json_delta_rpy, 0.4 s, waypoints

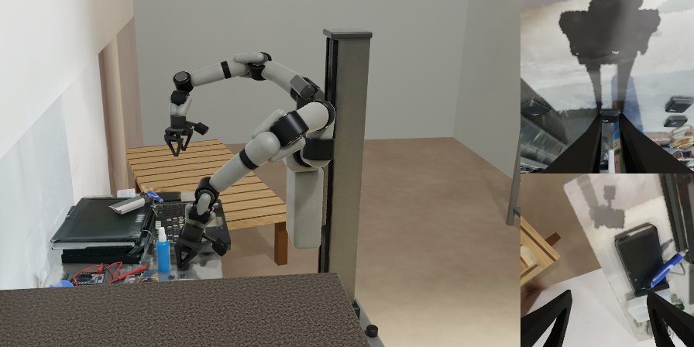R 428 -294 177, 0 0 -100, 42 91 0, 67. L 447 255 13, 34 -8 -94, 20 98 -1, 16. Base. Camera 459 1824 855, -14 -93 -34, -99 15 0

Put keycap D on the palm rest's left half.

{"right": {"position": {"x": 0.2, "y": 0.0, "z": 0.0}, "rotation": {"roll": 0.0, "pitch": -0.1, "yaw": -0.1}, "grip": 0.76}, "left": {"position": {"x": -4.9, "y": 0.3, "z": 23.4}, "rotation": {"roll": 0.7, "pitch": 1.1, "yaw": -0.1}, "grip": 0.14}}
